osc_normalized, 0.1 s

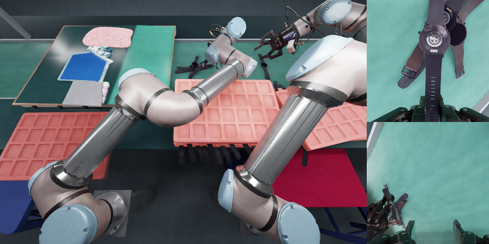R 773 -433 121, -3 68 -73, -53 -63 -57, 59. L 860 -194 42, 51 11 -85, 56 71 43, 19. Camera 120 0 649, 40 0 -91, -1 -100 0

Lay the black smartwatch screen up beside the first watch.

[-0.007, 0.024, 0.016, 0.037, 0.031, -0.021, -0.35, -0.001, 0.001, 0.015, 0.000, 0.000, 0.000, 0.99]
